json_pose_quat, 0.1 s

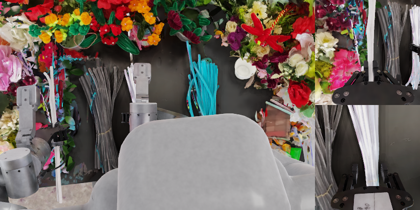R 271 71 40, 24 5 -97, -8 -99 -7, 43. L 238 267 179, 48 -10 -87, 1 -99 12, 7. Camera 34 44 1329, 20 -2 -98, -10 -100 0
{"right": {"position": [0.271, 0.071, 0.040], "rotation": [0.032, -0.991, 0.043, -0.121], "gripper": 0.043}, "left": {"position": [0.238, 0.267, 0.179], "rotation": [0.056, 0.967, 0.019, 0.247], "gripper": 0.007}}

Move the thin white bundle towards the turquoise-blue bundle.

{"right": {"position": [0.273, 0.068, 0.031], "rotation": [0.030, -0.991, 0.042, -0.122], "gripper": 0.042}, "left": {"gripper": 0.000}}
